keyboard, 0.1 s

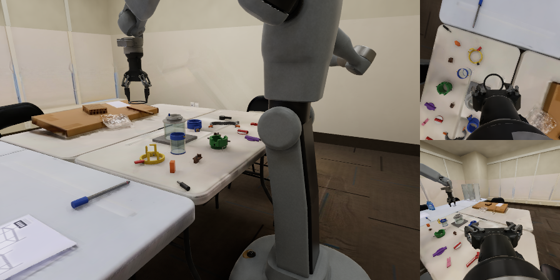R 320 55 1621, -96 28 2, 3 3 100, 102. L -299 168 1116, 0 100 -2, -97 0 23, 77. Camera 371, 0 29 96, 100 0 0

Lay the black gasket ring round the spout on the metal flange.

L> d12 f8 w9 e6 x41
